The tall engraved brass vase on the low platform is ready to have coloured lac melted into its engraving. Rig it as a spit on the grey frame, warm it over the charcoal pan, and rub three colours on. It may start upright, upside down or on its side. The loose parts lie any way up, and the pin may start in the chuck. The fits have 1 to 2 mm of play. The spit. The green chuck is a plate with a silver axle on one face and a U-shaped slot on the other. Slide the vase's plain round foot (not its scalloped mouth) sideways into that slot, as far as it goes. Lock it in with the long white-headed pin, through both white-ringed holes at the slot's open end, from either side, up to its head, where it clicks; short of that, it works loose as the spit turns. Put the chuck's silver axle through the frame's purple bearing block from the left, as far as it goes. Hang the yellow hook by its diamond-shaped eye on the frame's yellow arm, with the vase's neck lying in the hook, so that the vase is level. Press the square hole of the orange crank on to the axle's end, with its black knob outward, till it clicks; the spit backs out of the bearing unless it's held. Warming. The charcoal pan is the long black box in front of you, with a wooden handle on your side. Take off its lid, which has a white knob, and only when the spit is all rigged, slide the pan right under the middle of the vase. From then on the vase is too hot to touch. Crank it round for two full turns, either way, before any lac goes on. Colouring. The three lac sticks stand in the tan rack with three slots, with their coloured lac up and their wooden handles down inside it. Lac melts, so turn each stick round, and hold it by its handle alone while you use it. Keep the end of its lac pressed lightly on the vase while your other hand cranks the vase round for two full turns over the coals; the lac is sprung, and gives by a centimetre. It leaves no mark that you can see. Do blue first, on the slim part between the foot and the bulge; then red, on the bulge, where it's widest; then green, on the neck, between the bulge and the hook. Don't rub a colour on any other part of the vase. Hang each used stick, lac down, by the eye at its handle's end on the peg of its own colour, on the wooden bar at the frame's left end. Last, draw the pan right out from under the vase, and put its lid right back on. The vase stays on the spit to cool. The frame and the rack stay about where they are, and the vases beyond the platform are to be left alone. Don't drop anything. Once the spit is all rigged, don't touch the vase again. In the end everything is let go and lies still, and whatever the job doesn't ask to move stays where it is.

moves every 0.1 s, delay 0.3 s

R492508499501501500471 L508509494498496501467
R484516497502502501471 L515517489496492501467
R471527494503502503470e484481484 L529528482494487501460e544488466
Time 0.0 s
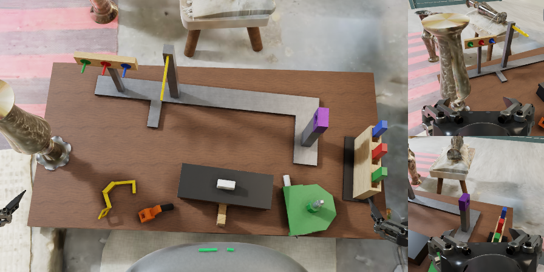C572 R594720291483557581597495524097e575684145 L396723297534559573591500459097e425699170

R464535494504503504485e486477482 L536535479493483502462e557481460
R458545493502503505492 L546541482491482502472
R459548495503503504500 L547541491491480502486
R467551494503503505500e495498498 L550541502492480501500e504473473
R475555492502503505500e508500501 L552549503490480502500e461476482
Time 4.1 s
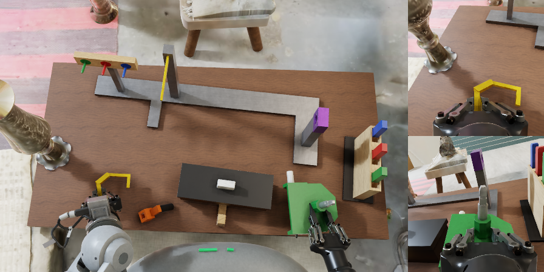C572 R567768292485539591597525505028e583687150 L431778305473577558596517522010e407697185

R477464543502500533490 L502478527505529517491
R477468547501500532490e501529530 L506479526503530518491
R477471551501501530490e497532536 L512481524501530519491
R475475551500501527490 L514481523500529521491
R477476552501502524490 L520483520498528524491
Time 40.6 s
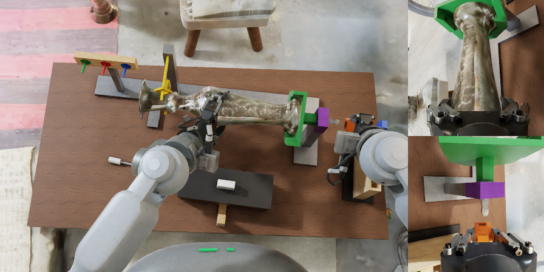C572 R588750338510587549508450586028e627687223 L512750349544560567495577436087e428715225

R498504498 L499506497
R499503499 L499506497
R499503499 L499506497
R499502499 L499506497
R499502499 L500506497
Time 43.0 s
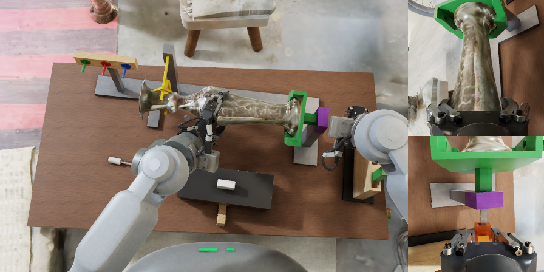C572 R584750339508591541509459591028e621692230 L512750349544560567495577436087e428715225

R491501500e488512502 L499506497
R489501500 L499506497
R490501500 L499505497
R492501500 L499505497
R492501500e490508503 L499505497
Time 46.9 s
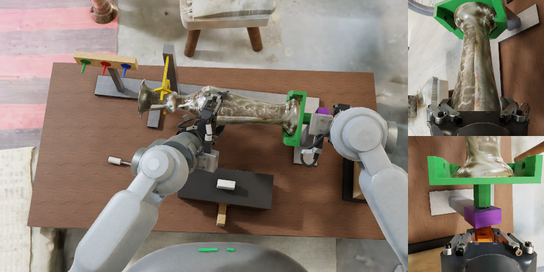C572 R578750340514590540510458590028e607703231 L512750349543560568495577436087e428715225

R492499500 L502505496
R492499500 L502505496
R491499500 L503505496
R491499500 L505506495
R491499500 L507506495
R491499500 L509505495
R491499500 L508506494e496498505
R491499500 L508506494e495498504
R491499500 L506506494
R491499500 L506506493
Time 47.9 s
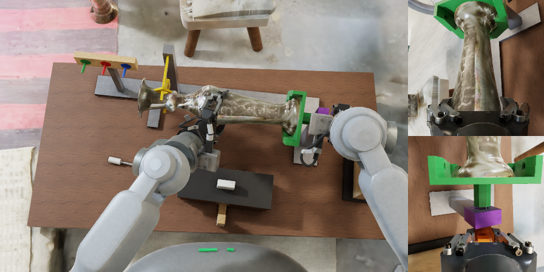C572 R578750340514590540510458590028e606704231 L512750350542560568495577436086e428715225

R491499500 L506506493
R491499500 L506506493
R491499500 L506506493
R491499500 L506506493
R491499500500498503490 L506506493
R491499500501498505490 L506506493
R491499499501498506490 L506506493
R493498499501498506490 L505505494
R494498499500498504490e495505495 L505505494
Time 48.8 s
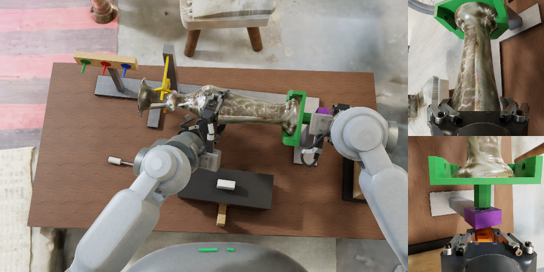C572 R577750340512591541510458590028e606704231 L513750350542560568495577436086e427714226

R494498499e494504498 L505506494
R494498500 L505506494
R494499499 L504505494
R494499499 L504505494
R494498500 L505505494
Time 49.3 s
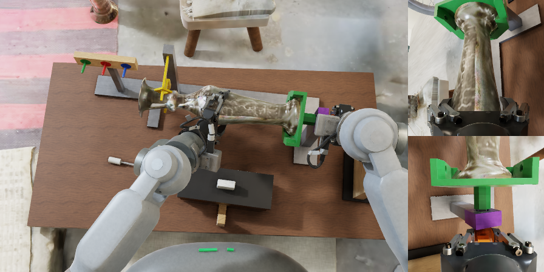C572 R576750340507591541510458590028e605705229 L513750350543560568495577436086e427714226

R494498500 L505505494
R494498499 L504505494
R496499500 L505504495
R499499500 L505503497500501500490
R500500500500500500490 L505502498
R501500500 L505501499500500500490
R501500500500500500516 L505501499499500500514
R500500499500500500516 L504501498499500500512e496498505
R500500499500500500513 L503501498500501500511e495498504
L498499502
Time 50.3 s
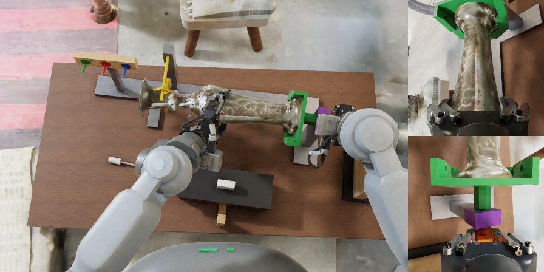C572 R577750340507591541510458590029e605705229 L513750350542559568495577436086e427714226

L498499502
L498499502
L498499502
L497492493
L496485484
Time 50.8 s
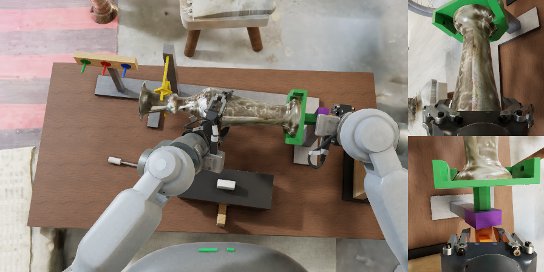C572 R577750340507591541510458590042e606705228 L515751349543560568495576436095e426714227

R499489495 L487475477
R499478490 L477469475
R501463486504497503500 L466478478497500500481
R505455482507495505500 L461489479494501501481
R512458483511494507500 L451504482491502503464
R516464487514492509500 L446514481488503503474
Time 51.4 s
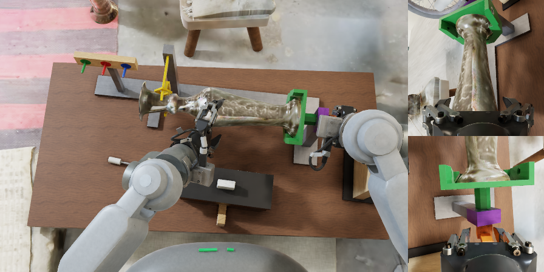C572 R576744337505591542510458590042e609703226 L508743339543561566495575434093e418711221

R524484491514493510500 L442520484487502503469
R529499497514494510500e502489439 L443522485486502504481
R526509498510497508500e499491457 L442526489484502505488
R524510500506498505500 L442528492484502505500
R512505501503499503500 L443530498483501505500e487489518
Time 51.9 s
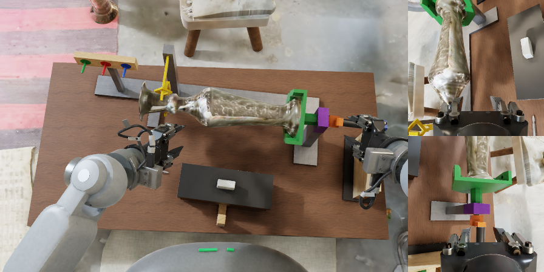C572 R580730330483579559505441581042e616698204 L483748328544575549489559420048e402702216

R507503500 L444533500482501506500e490490526
L444535504482500506500
L444538504480500507500
L451536504481500506500
L457532505484500505500e498486542
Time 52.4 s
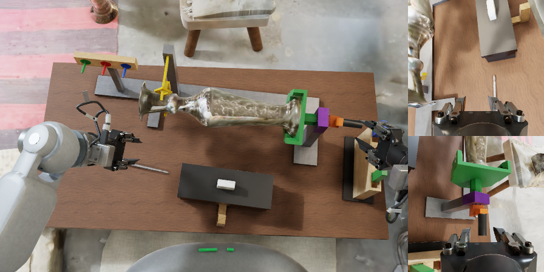C572 R587733330476573564507435576042e615696192 L455764324538590521481530407041e394695225

L469524502488500504500e494483532
L474516501492500504500
L489508500496500502500
L497503500e498496504
Le496496501
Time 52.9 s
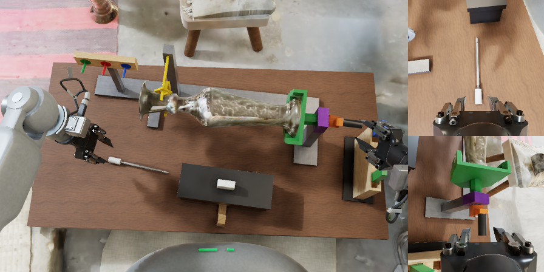C572 R587733330476573564507435576042e615696192 L435778325530595495478502402041e393690242

L497499501
L499499501
hold
hold
hold
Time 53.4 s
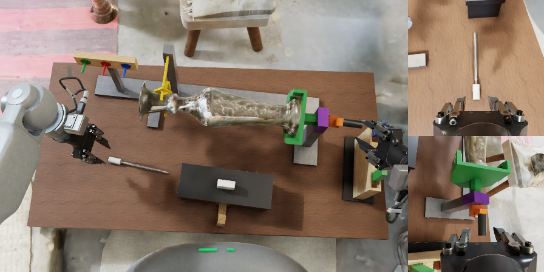C572 R587733330476573564507435576042e615696193 L433780325530595492478499402041e393689245

R499505505 L501507500501500500495
R498510510 L504514499501500500495
R495515513 L506520496499500500494
R495516513 L508522496e500497505
R495514510 L505518497500499501500e496494505
R496511508 L500514497
R497506505500500500460 L501507499500500500465
R498503501500500500460 L501502500500500500465
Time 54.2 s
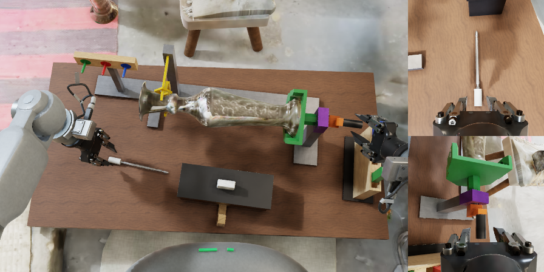C572 R586738335476572565507435575042e614698197 L436787324530595493479500402035e394690246

R498501500499500500470 L500500500500500500477
R499501500499500500482 L500500500500500500487
R499501500500500500482 L500500500500500500487
R499501499500500500482 L500500500500500500487
hold
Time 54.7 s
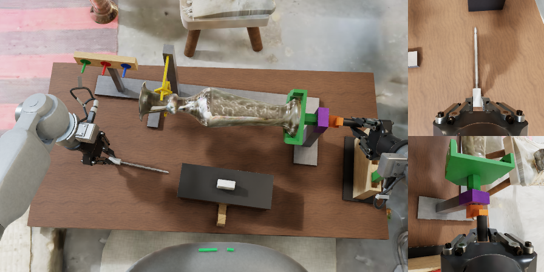C572 R585740337476573565507435576019e614699199 L436790324529595493479500402014e394690246

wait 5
R500499503 L501487500499499500490
R501497507 L501474499498498499490
R501497510 L507460498493491495490
R501498510 L513453495487484492490e489484508
R502499510 L518451495483479490490e489483509
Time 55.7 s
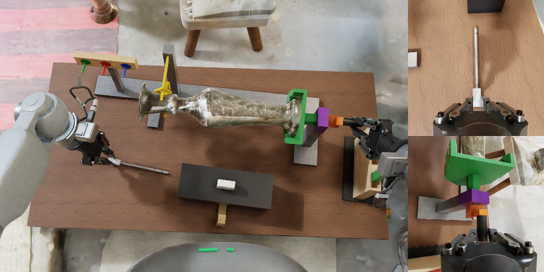C572 R586740338476573564507435576019e614699199 L436787323529595492480498402014e393689246

R502500511 L517453492481477490490
R502501510 L526458489481477489490
R502501509 L531461488482477490490
R502501506 L538467485483479491490
R501500503 L545470482483481490490e481476495
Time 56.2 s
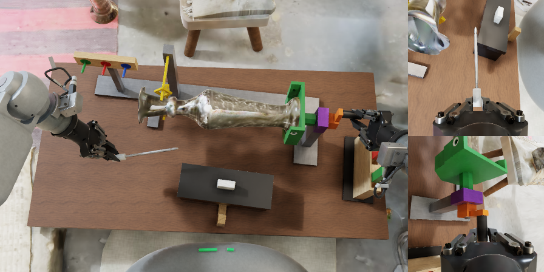C572 R586740342476573564507435576019e614700204 L446763318551584480512470405014e388682248

R501498499 L550474481485482491490e465434514
R501498496 L549478476483482493490e468423521
R500497494 L558479469480479493490e477432519
R500497494 L563480464477477492490e485453510
R501497497 L567478461476476492490e490475500
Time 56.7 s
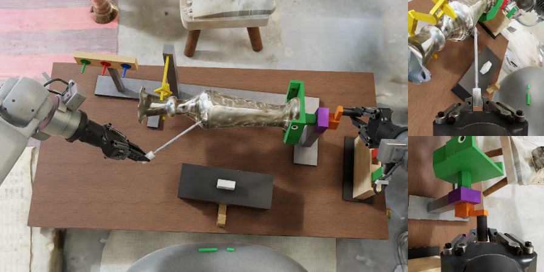C572 R586740343476573564507435576019e614700205 L468746313572567481534442426014e381672248

R501498499 L569478460477478491490e495492494
L569476460480481491490
L563477463484485492490
L558476469487486492490
L558476471488486491490
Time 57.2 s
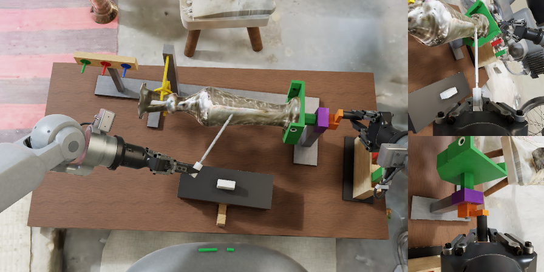C572 R586740341476573564507435576019e614700203 L499735301586550492544418464015e376658250

L558479472487487491490
L558482474487487492490
L552490483488488493490
L548497488489490493490
L534504497493492496490e523535498
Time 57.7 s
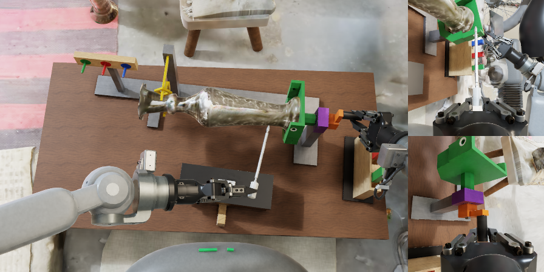C572 R586740341476573564507435576019e614700203 L529724290593537508537407498015e379667250

L522507500495495498490e518527495
L509504504498497499490
L502501502
hold
hold
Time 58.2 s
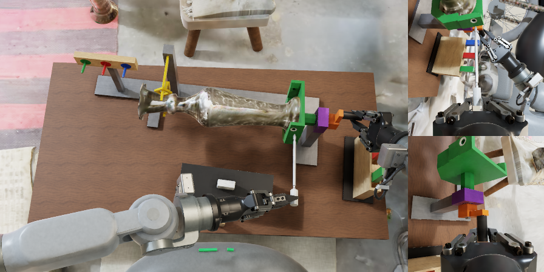C572 R586740341476573564507435576019e614700203 L548723286594531518528405516015e390682251

hold
L499501502
L498502503
L498502504499500500490
L498501504
L499501506
L500502507
L501501509
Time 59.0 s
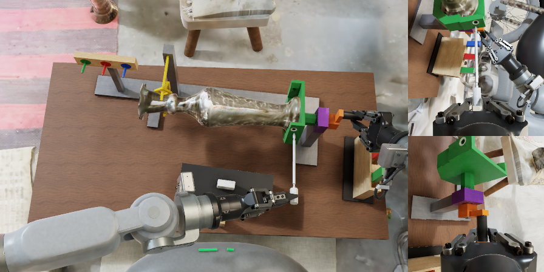C572 R586739341476573564507435576019e614700203 L548724288594531518528405517015e390683251

L501501509
L501501509
L501502510
L501502510
L501502509
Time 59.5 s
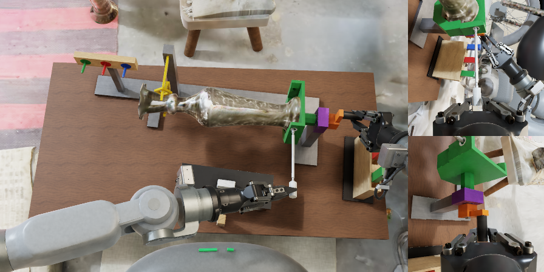C572 R586739341476573564507435576019e614700203 L548725291594531517528406518015e391683252

L500501506
L500501503
hold
hold
hold
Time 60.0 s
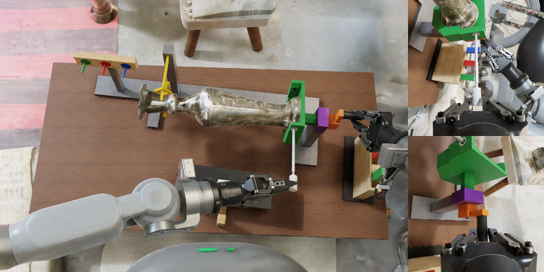C572 R586739341476573564507435576019e614700203 L548725295594531517528405517015e392683254

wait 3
L500500502
L500501505
L501502507
L501502508
L502503512
L502503516
L502504518
L502504518
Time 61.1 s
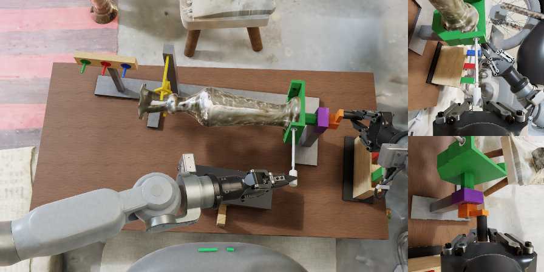C572 R586739341476573564507435576019e614700203 L548726298594531518528406518015e393684255

L502504518
L502504518
L502504518e509506503
L502504518e509507502
L502504516
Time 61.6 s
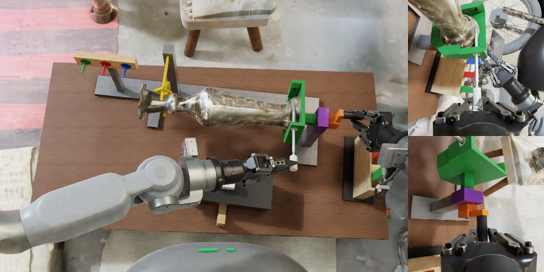C572 R586739341476573564507435576019e614700203 L549728307594531518528406518015e397685258

L502504514
L501502508
L500501502
hold
hold
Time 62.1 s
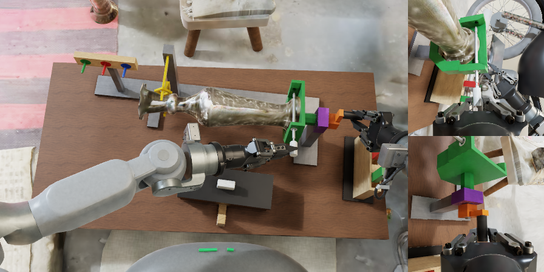C572 R586739341476573564507435576019e614700203 L550730315594531518528406517015e400687261

L500501503
L501502507
L501502510
L501501510
L501502510
L501502510
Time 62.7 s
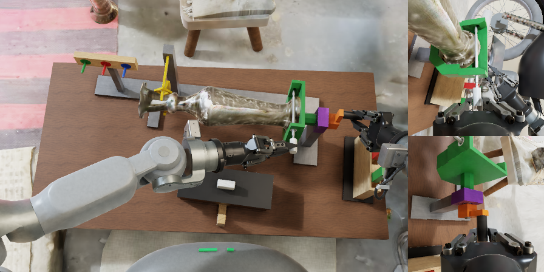C572 R586739341476573564507435576019e614700203 L551730317594531517528406518015e401687261

L501502510
L501503510
L501503510
L500502509
L500502506
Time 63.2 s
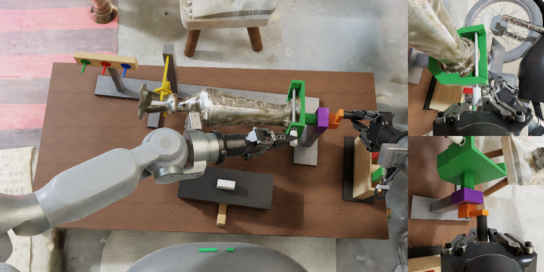C572 R586739341476573564507435576019e614700203 L551731322594530518528405517015e403687263

L499502505
L499502505
L499502505
L499502505
L499502505
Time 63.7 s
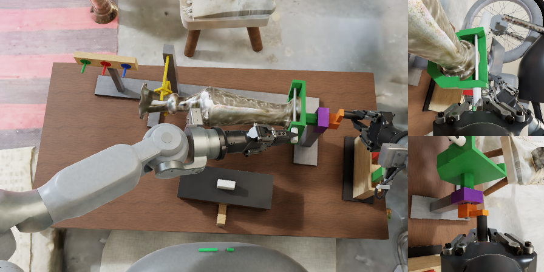C572 R586739341476573564507435576019e614699203 L552731323594530517527405517015e404687265

L499502505
L499502505
L499501502
L499500499500500500490
L499500500500500500517
L500501500500500500517
L500500500500500500514
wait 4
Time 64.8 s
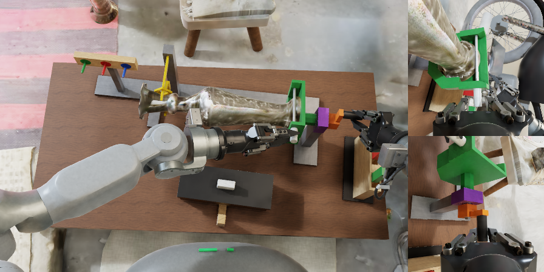C572 R586739341476573564507435576019e614699203 L551732323594530517527405518029e404687264

L489495493
L478490488
L469491484506504502506
L468492481511509503506
L469502482519516506514
L471509484527520509512
L472514487529521510511
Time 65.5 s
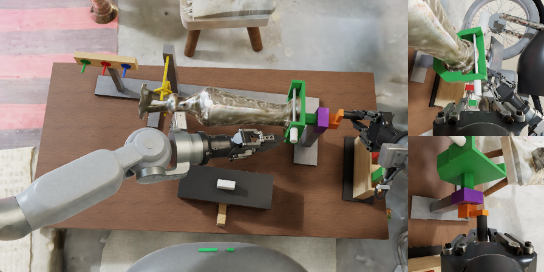C572 R586739341476573564507435576019e614700203 L541729318594531515530405511032e396682261

L472516487528522510505
L474518487528522509500
L475520488529523508500e493478510
L477523488529523507500e496480511
L477526490529523507500
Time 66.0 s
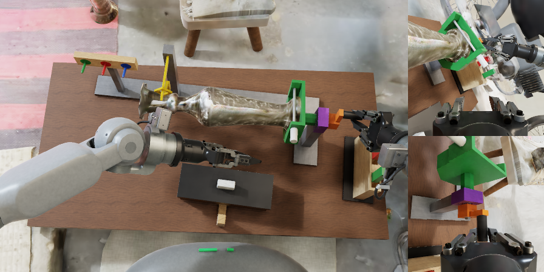C572 R586739341476573564507435576019e614700203 L526735309590543497536421451046e389673261

L475533492529523506500
L475536496530523505500
L475538499527520504500
L478536500523518502500e501507497
L484527501516513502500e502508496
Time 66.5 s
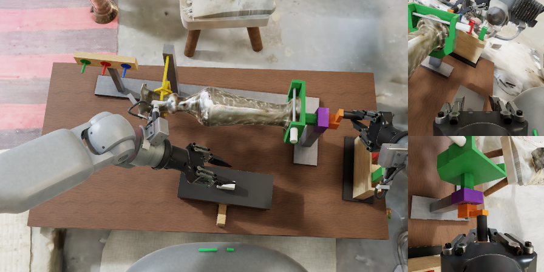C572 R586739341476573564507435576019e614700203 L514750304580559488510467406046e387666265

L490518501509507501500
L497506502505503500500
L498504501
hold
hold
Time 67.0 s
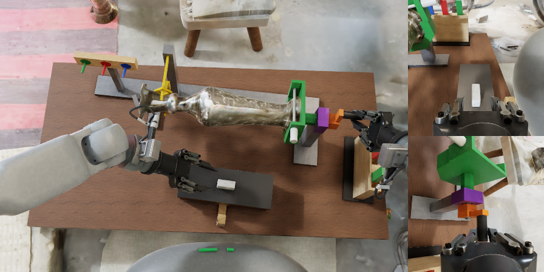C572 R586739341476573564507435576019e614700203 L505763305575565489487499401046e388667265

L507507498500500500494
L513512497500500500494
L518515496499501500491
L517517498500500500493
L515515498500500500495
L511512496
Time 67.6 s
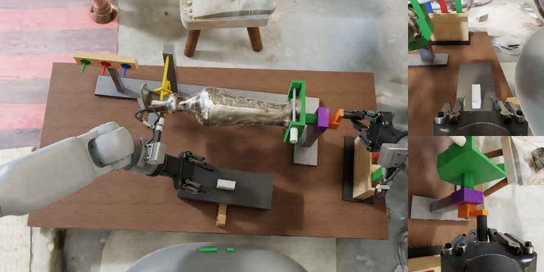C572 R586739341476573564507435576019e614700203 L509767304575565489486499401041e390669266

L506506500500500501464
L501503500500500501464
L500501500500500500476e500503497
L500500500500500500483e500503497
L500500500500499500483
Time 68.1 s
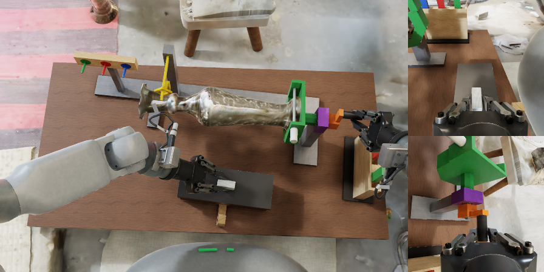C572 R586739341476573564507435576019e614700203 L514772303575565489486499401021e395674268

L500500500500500500483
hold
hold
hold
hold
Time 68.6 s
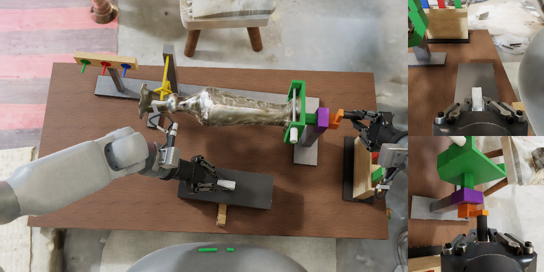C572 R586739341476573564507435576019e614700203 L514772303575565489486499401018e394674267

L500489500
L500477500
L490471500501501498490
L479472501501501497490
L460481503502501496490
L451485504503501495490e475488473
L441495505502500497490e477490471
L441499505
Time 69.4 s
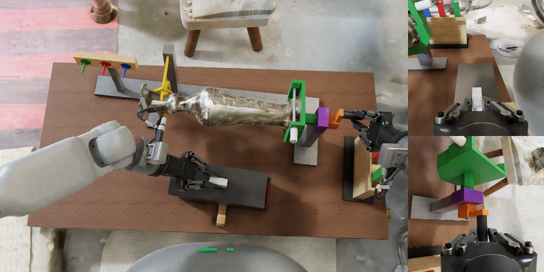C572 R586739341476573564507435576019e614700203 L507762303576563488485500401018e388668264

L440503505
L440506504
L439510502e491496482
L438512502499498502490e493499483
L441516502498498504490
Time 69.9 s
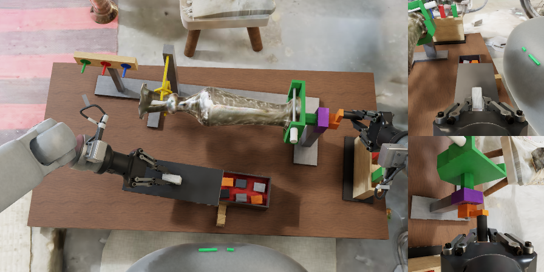C572 R586739341476573564507435576019e614700203 L478760304579560489483504402018e378662252

L446518502498498504490
L462528501499497503490
L474536500499497503490
L490536498
L496534501e514527503
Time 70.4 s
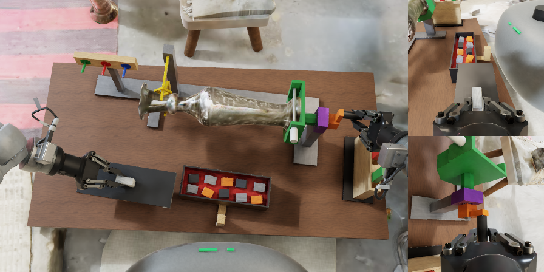C572 R586739341476573564507435576019e614700203 L450768304577563489484501401018e376661247

L498526501e512524500
L499518502
L498508503
L500502501
hold
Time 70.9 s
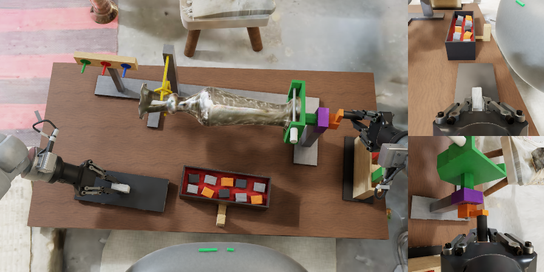C572 R586739341476573564507435576019e614700203 L445784304575565489486500401018e381671249

hold
L500501500499500501516
L500501500499500501516
L500500500500500500514
L500499500500500500505
hold
